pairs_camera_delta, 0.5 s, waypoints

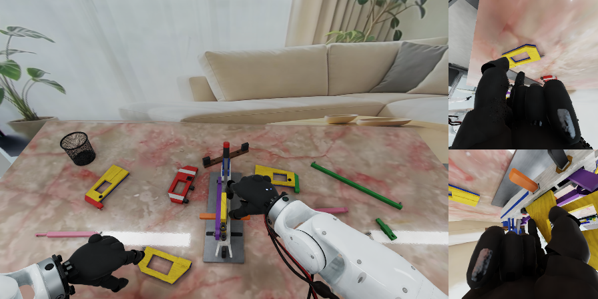R 23 143 628, -73 50 46, 11 75 -65, 32, tips -4 -133 192, 7 -169 187, -26 -133 97, -14 -131 88, 7 -125 77. L -218 280 559, 33 71 62, 32 -70 63, 33, tips -47 129 193, -37 157 187, -41 124 94, -31 126 85, -12 122 85. Camera 689, 1 -68 -73

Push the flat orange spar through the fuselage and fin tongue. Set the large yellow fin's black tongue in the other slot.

R: position x=+37 y=+12 z=+13 rotation rx=-1.4 ry=+4.8 rz=-0.1 grip=-1 index index_x=+0 index_y=-1 index_z=+0 ring ring_x=+0 ring_y=+0 ring_z=+0 | L: position x=+0 y=+0 z=+0 rotation rx=+0.0 ry=+0.0 rz=+0.0 grip=+3 thumb thumb_x=+0 thumb_y=+0 thumb_z=+0 index index_x=+0 index_y=+0 index_z=+0 ring ring_x=+0 ring_y=+0 ring_z=+0
